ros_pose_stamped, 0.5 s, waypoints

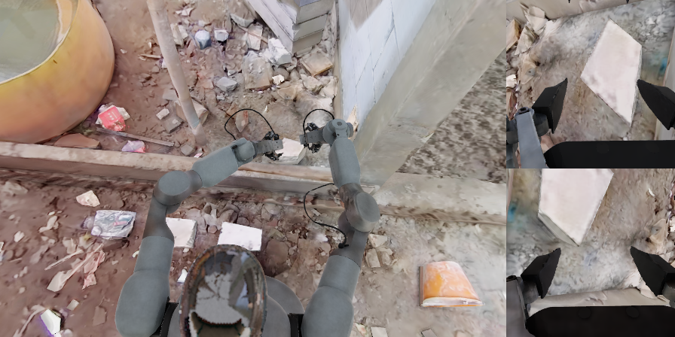R 776 -240 338, 40 22 -89, 86 26 45, 79. L 741 -122 332, 52 -54 -66, -85 -27 -45, 78. Camera 44 -38 1574, 41 3 -91, 8 -100 1
right_pose: {position: {x: 0.7759, y: -0.2396, z: 0.3381}, orientation: {x: 0.571, y: 0.787, z: 0.213, w: 0.098}}
right_gripper: {position: 0.0789}
left_pose: {position: {x: 0.7408, y: -0.1221, z: 0.3318}, orientation: {x: 0.683, y: -0.603, z: 0.411, w: 0.036}}
left_gripper: {position: 0.0780}

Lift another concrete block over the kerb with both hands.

right_pose: {position: {x: 0.7661, y: -0.2569, z: 0.3919}, orientation: {x: 0.595, y: 0.787, z: 0.157, w: 0.034}}
right_gripper: {position: 0.0917}
left_pose: {position: {x: 0.7208, y: -0.1112, z: 0.3855}, orientation: {x: 0.718, y: -0.597, z: 0.346, w: 0.089}}
left_gripper: {position: 0.0920}
